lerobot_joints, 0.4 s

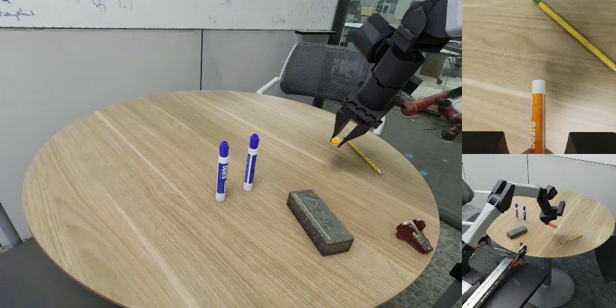R joints -10 145 123 -44 5 64, 565 -77 89, 39 -16 -91, -90 -28 -33, 15. Camera 268 403 334, 71 -50 -51, -53 -84 8
{"j1.pos": -10.1, "j2.pos": 145.1, "j3.pos": 123.2, "j4.pos": -43.9, "j5.pos": 5.2, "j6.pos": 64.1, "grip.pos": 20}

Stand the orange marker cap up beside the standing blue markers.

{"j1.pos": -10.3, "j2.pos": 148.8, "j3.pos": 131.4, "j4.pos": -51.5, "j5.pos": -19.0, "j6.pos": 86.6, "grip.pos": 0}
